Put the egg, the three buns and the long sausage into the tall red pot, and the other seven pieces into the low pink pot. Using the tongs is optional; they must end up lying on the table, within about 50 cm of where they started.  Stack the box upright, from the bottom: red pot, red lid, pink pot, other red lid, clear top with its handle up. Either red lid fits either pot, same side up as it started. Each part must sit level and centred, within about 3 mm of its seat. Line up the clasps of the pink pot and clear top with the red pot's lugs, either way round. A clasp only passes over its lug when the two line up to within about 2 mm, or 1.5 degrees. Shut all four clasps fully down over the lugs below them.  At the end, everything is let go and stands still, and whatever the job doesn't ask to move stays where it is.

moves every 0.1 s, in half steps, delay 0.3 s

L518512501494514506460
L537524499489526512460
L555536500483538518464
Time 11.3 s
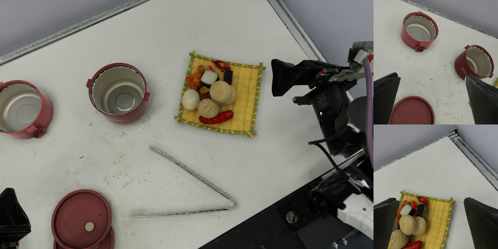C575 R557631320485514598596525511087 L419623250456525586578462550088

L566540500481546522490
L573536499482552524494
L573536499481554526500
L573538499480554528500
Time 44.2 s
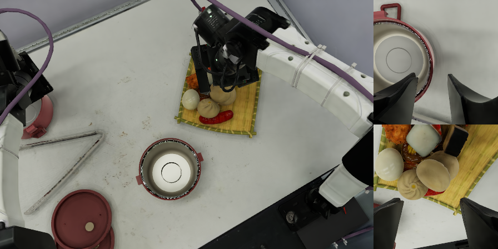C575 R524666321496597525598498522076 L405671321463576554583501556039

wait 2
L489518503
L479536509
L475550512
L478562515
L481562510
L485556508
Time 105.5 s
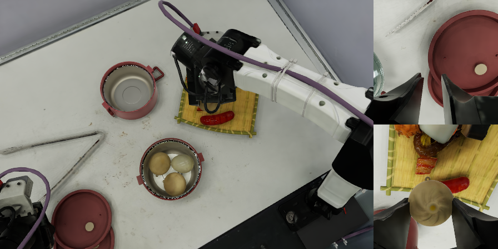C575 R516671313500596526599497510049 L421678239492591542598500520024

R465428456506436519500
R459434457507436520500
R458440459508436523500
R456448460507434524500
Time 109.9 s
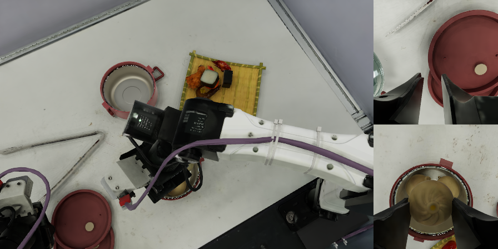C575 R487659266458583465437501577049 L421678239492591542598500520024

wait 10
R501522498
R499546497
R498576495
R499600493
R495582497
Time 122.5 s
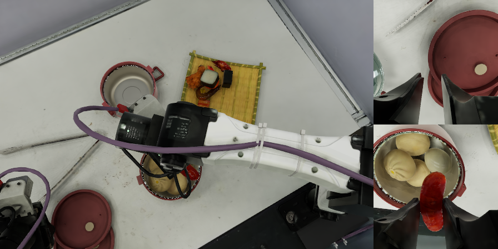C575 R497662274489598515576498565027 L421678239492591542598500520024

R485484508508504507500
R485484508508502507500
R485484508508502507500
R485486506506500506500
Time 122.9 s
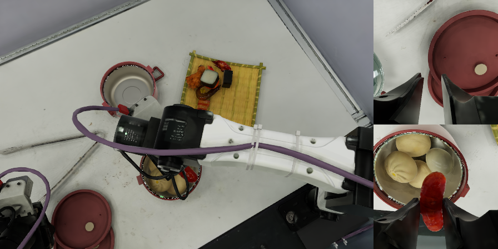C575 R497663273490598516578498562027 L421678239492591542598500520024

R490492506504500505500
R495498504
hold
hold
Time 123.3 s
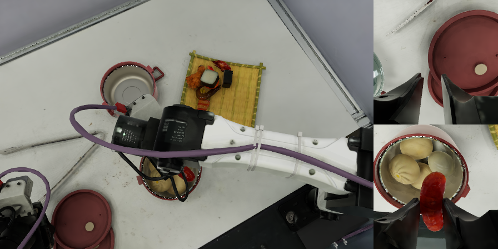C575 R495661274488598518578498562027 L421678239492591542598500520024

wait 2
R501530503
R497558505
R499584506
R498592508
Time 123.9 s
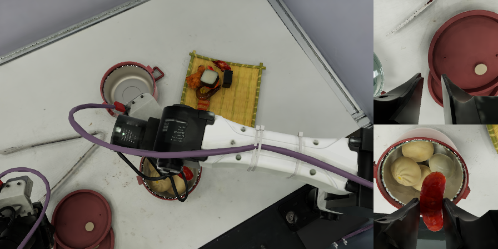C575 R494661274487597519579499562027 L421678239492591542598500520024

R493582508
R491572509
R493546508
R496528507
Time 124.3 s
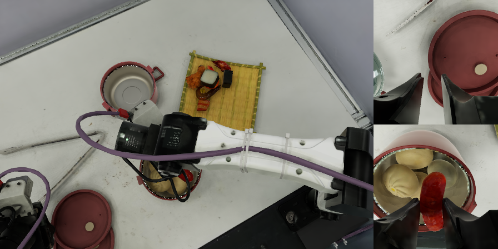C575 R495671274488598519578498562027 L421678239492591542598500520024

R501514507500500500514
R506510506501500498509
R511512504500500496507
R512512502
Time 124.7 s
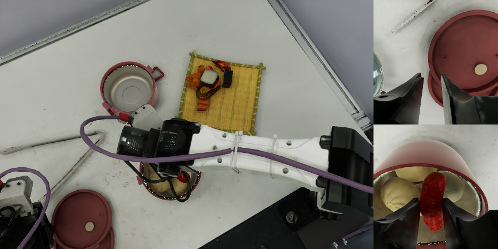C575 R493677274486597519578499562028 L421678239492591542598500520024

R511510501
R510508503
R506504501
R504472500
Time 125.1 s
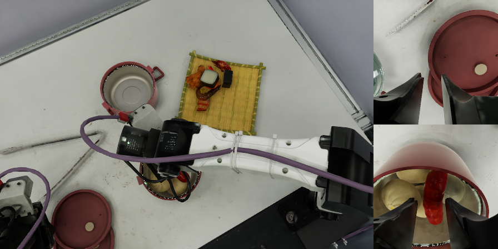C575 R493678275486597519579499562036 L421678239492591542598500520024

R504440500
R513402509501494503500
R519370519502490508500
R544392536505480512500
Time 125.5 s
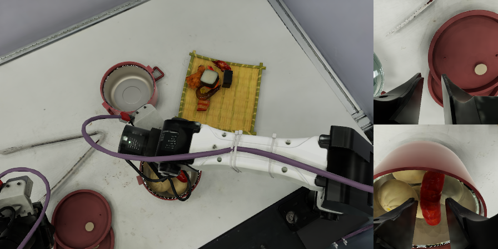C575 R494678275488597519579498562036 L421678239492591542598500520024

R566410545507472517500
R567432544509470521500
R566450543508464523500
R550462546508460527500
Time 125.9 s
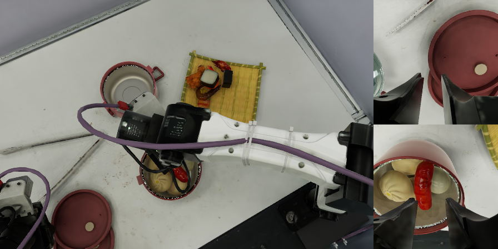C575 R496667280486597520576498565036 L421678239492591542598500520024

R538468543508460527500
R538464548511460531500
R535460549511456534500
R532460542511458534500
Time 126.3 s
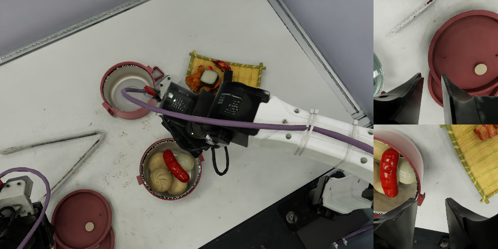C575 R510662288478595521568500573036 L421678239492591542598500520024

R531460544512458532504
R523462537512458532500
R520466531512460529500
R513468526511464526500
